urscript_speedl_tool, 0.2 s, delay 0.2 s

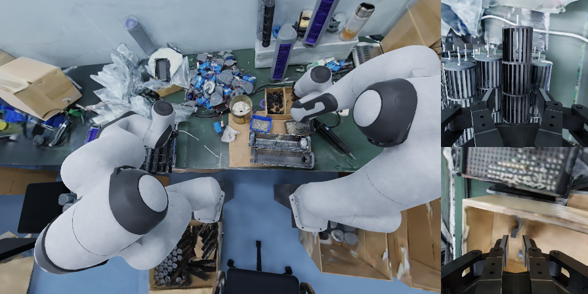R 259 893 486, -3 96 27, 12 28 -95, 18. L -447 796 263, -46 89 -4, 89 46 -1, 50. Camera 939, -17 96 23, 98 17 0

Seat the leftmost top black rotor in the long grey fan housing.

speedl(in_tool([-0.001, 0.002, -0.003, 0.00, 0.00, 0.00]), a=5) # right
rq_move(201) # right
speedl(in_tool([-0.005, 0.005, 0.000, 0.00, 0.00, 0.00]), a=5) # left
rq_move(105) # left
